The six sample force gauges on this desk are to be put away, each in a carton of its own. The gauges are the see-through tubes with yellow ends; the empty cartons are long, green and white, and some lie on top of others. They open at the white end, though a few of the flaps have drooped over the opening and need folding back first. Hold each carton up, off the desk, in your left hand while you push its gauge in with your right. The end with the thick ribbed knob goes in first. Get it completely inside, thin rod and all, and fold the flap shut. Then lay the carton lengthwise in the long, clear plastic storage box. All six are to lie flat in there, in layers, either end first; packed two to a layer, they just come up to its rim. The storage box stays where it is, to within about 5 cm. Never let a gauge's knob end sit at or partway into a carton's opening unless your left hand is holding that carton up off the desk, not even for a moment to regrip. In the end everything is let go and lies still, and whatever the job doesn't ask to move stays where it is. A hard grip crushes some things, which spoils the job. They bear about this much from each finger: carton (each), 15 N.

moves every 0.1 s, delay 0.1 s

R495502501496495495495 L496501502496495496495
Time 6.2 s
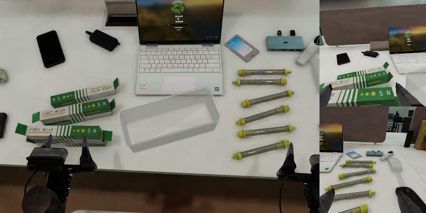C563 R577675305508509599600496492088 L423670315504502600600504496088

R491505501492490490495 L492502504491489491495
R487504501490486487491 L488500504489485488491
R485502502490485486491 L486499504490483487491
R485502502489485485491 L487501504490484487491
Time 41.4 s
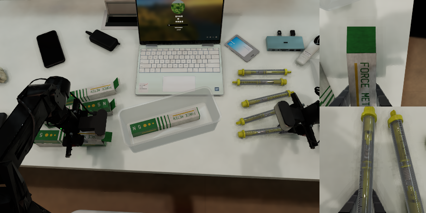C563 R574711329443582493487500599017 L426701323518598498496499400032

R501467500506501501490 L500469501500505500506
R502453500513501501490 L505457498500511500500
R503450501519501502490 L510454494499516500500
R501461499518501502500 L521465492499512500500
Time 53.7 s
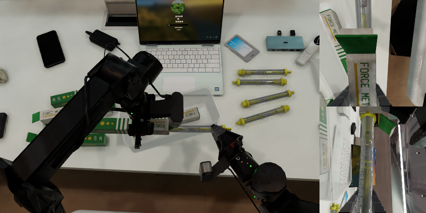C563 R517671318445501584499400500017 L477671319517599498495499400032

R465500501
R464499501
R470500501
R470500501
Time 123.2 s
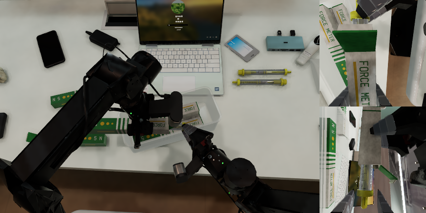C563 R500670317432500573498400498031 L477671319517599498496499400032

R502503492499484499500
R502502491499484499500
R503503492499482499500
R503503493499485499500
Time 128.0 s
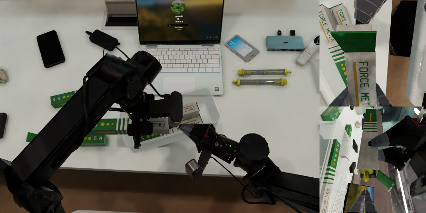C563 R497669318414501551498400499000 L477671318517599498496499400032

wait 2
R493501500
R484501500
R479500501
R479500502
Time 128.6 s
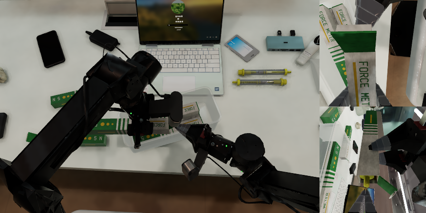C563 R493669318414501550498400499000 L477671318517599498496499400032

R486501502
R492501502
R506497501
R518494501
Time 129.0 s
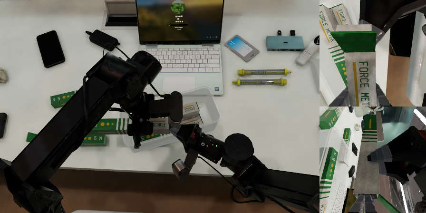C563 R489669318414501550498400499000 L477671319517599498496499400032

R526485500
R527480499
R516475498
R505475499
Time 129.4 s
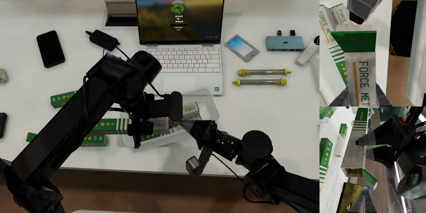C563 R498662318414500552499400498000 L477671319517599498496499400032

R493483500
R486491500
R483503500
R484508502
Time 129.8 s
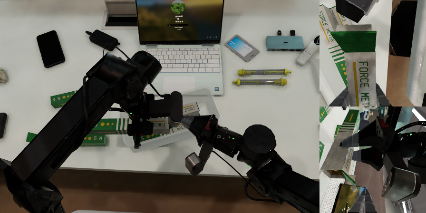C563 R495657318413501550498400499000 L477671319517599498496499400032

R494512503
R504511502
R506518500
R504522499
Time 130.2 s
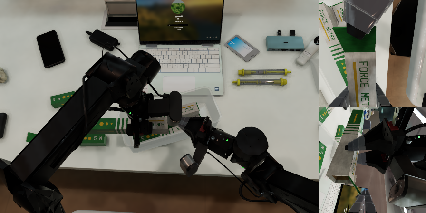C563 R494660318414501551498400499000 L476671319516599498497499400032

R500521499
R497517500
R494512501
R491509500
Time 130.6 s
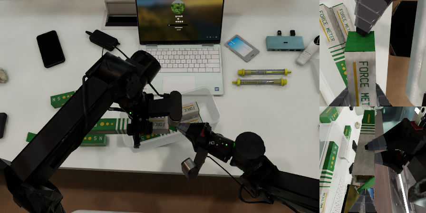C563 R495669318414502551497400500000 L476671319517599498497498400032

R489503500
R489500501
R493498502
R496498501
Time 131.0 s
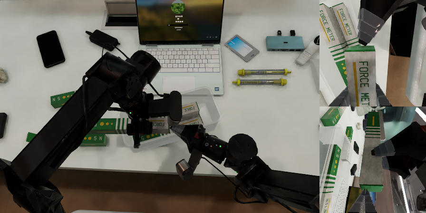C563 R491671318414503551497400500000 L476671319517599498497499400032

R512496500
R527494499500501500500
R526494499
R526497499496502498538 L506503506501498500500
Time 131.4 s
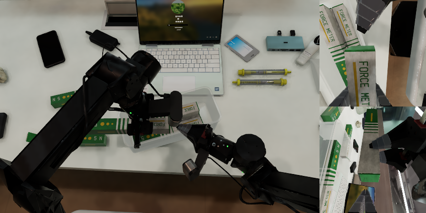C563 R497669318415502552498400499000 L477671319517598498497498400032

R532500498493504496538 L512506511501496500500
R538500498491505495528 L516508514500494500500
R524504498493503496508 L510506510500495501500
R524506497491504495500 L513507512500493501500
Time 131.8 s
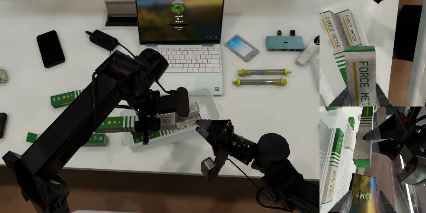C563 R509667318418508556494400505037 L481673322518598499501498400032

R531505497489505493500 L519509516501491501500
R538503497489507493500 L523512520501490501500
R537506497488507492500 L523511521501489501500
R535506497488506492500 L521509520501489501500
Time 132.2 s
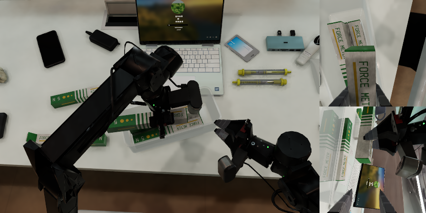C563 R521667316424519562489402518037 L489676327518598500510498401032

R530505496489505493500 L518509517500490501500
R523505496491503495500 L513507513500493502500
R518503496493502496500 L507505509500494502500
R515502497495502497500 L504503506500496502500
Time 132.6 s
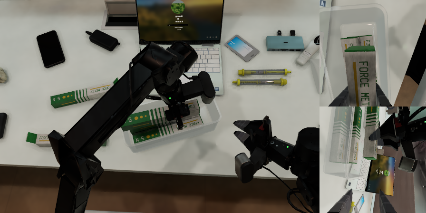C563 R533668315430532564484406530037 L497679333519598502520499402032

R512500498496501497500 L503503505500496502500
R510501498496501498500 L502503504500497502500
R508500498497501498500 L501503503500497502500
R507500498497500498500 L500502504
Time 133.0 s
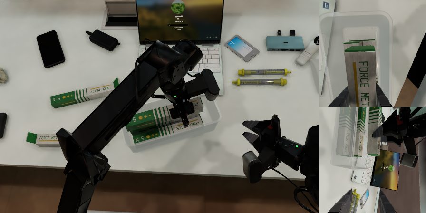C563 R538668315434538565483408536037 L499680335518598503524498403032

R507499499498500498500 L501502504
R507499498498500499500 L501503503500498502500
R506500498498500499500 L500502502
R502499499 L498502502
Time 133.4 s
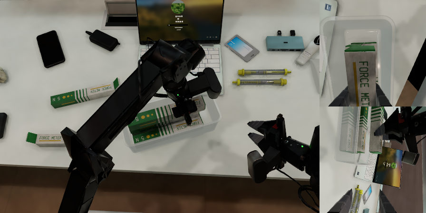C563 R541668314435540565482409538037 L501680336518598503525498403032

L497501502
L497501501
L497501501
L497501501
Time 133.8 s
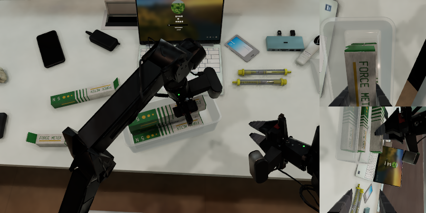C563 R541668314436541565482410539037 L501680336518598503525498403032

L497501501
L497501501
hold
hold
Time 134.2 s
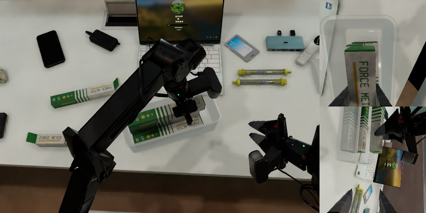C563 R541668314435541564481410539037 L500680336517598503526499403032

hold
L503511490498500499500
L506521480495500497500
L508528486496500495500
L508529496498500494500
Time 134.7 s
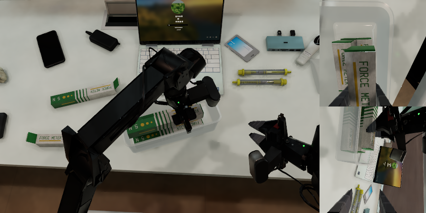C563 R541668314435541564481410539037 L500689330516599497526493404032

L506523502500499495500
L503518505500499496500
L504515506501500496500
L503508504501501497514
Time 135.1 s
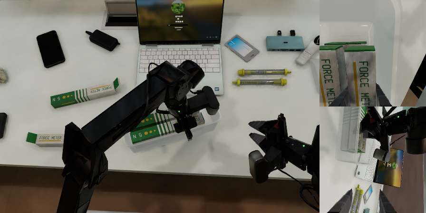C563 R541668314435541564481410539037 L501698330518598496527491404032

L503502502501501498506
L502499500
L502499498
L502499499
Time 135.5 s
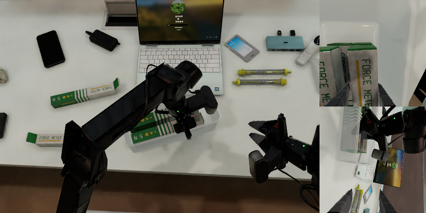C563 R541668314435541564481410539037 L501699332519598497527492404038

L502498499
L502498499
L502498499
L502498499
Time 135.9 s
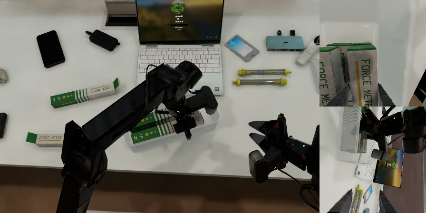C563 R541668314435541564481410539037 L501699332520598497527492404038

L499484500501500498500
L497469501503500497500
L496470502504500498500
R503507514494505496500 L488473501505495498517
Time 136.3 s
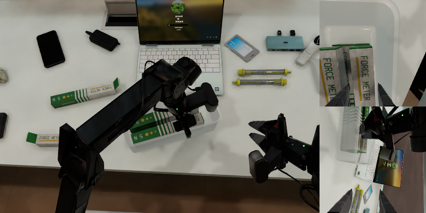C563 R541668314435541564481410539037 L501691332524597500526494404038

R505513527488509493500 L479475501506489497517
R506511522490508494500 L483480504506490498511
R507512523489509494500 L483490506504486499500
R507514529486511492500 L478502503501481501500
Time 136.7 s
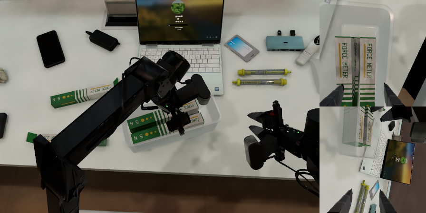C563 R542671323443553563479417551037 L495684331527596508536497407055

R507512522490509494500 L482501502500485501500
R508513521489509493500 L482499506501484501500
R507514527486511492500 L479501504501481501500
R507512522489509494500 L483501503501484501500
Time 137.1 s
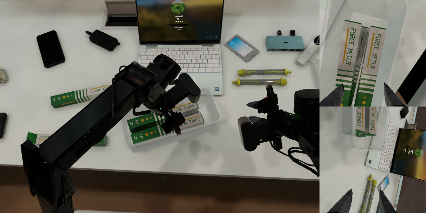C563 R544675332453565559478426564037 L490684331525596511551496414055

R508513521489509494500 L482500504501483501500
R508514526486511492500 L479501503500480501500
R507512521490509493500 L482501503500484501500
R508514519488509493500 L482500504501483501500
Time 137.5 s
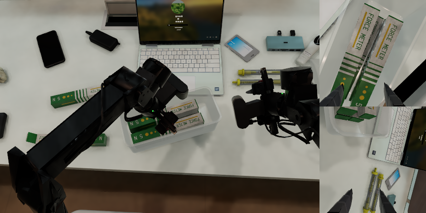C563 R546679342467578552480440577037 L482684330522596515569496428055

R508514525486511492500 L479501503500481501500
R507512519489509493500 L483501503500485501500
R508513517488509493500 L481501504501483501500
R508513524486510492500 L478501502500480502500
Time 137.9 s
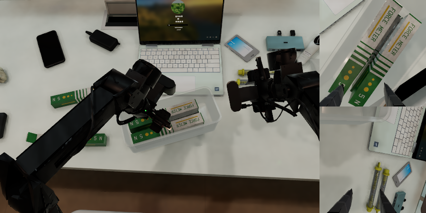C563 R547683350476586544484451586037 L477684330519597517580495440055

R508512518489509493500 L482500503500485502500
R509514516487509492500 L480501503500483502500
R508513523486511491500 L477502500499480501500
R507512516489509493500 L481501502500484501500
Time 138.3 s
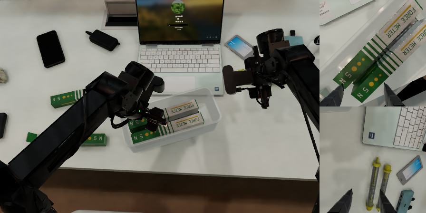C563 R549686361487593533490465593037 L471684330516597519590494457055

R509514513487509492500 L480501503500484502500
R509511522485510491500 L477502501500481502500
R508512515488508493500 L481501501500484502500
R508510494491505495500 L480501502500483502500
